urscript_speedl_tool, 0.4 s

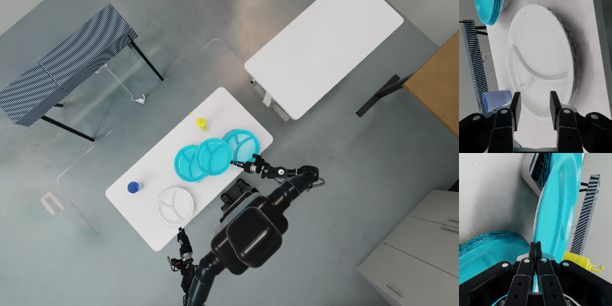R 16 1332 53, -80 55 25, -53 -83 16, 3. L -317 1329 -390, -35 57 74, 24 82 -52, 35. Camera 1461, 0 100 9, 100 0 0

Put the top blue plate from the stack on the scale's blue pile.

speedl(in_tool([0.122, 0.100, 0.210, 0.02, 0.22, -0.14]), a=5) # right
rq_move(255) # right
speedl(in_tool([0.000, 0.000, 0.000, 0.00, 0.00, 0.00]), a=5) # left
rq_move(151) # left
